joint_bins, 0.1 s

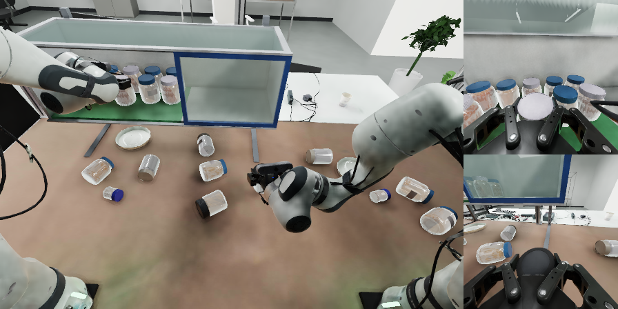R joints 28 21 28 -135 -124 123 148, 457 -102 143, 91 15 -40, 18 -98 3, 81. L joints -34 8 32 -115 -156 159 155, 740 509 373, 96 -14 -25, -15 -99 0, 72. Camera -144 34 822, 71 -1 -71, 2 -100 3

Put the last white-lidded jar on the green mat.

129 130 128 129 127 126 129 179 128 130 128 130 128 128 127 179
